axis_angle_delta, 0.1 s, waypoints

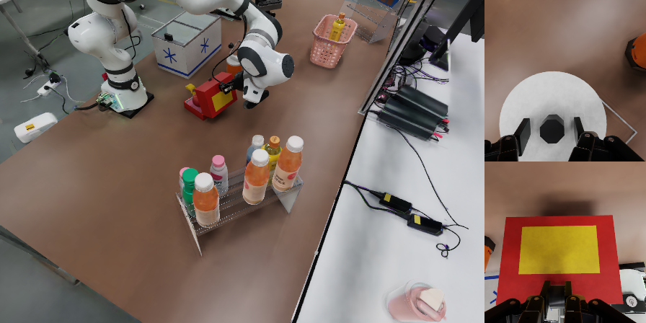R 417 -383 172, -75 17 -64, -23 -97 1, 19. L 358 103 159, 12 -8 -99, -59 -81 0, 54. Camera 867 -1152 877, -24 54 -81, 88 47 5

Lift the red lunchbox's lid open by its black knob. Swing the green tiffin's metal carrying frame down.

right position: -0.2 -0.1 0.3; rotation: 0.52 0.27 0.81 0.6; gripper: 0.0
left position: -0.1 0.0 0.0; rotation: 0.41 0.78 -0.48 0.2; gripper: 5.4
